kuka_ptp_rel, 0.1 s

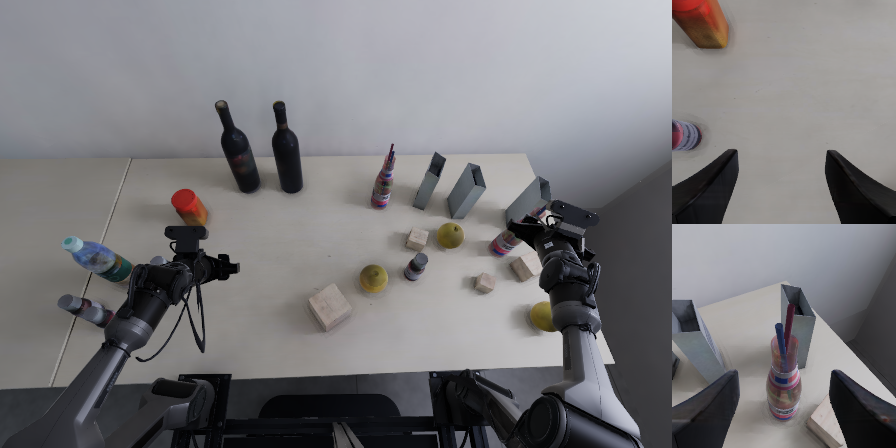R joints -27 72 -44 1 10 -1, 332 -474 250, 75 -38 -53, -45 -89 0, 64. L joints -8 67 -40 7 39 -13, 273 278 175, 51 1 -86, 1 -100 0, 64. Camera -3 9 861, 48 -3 -88, -1 -100 2

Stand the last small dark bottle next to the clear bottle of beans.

R: GRIP(64.5)
L: PTP_REL {A1 -5.41, A2 2.19, A3 -2.33, A4 0.76, A5 0.65, A6 -1.89}
L: GRIP(65.2)
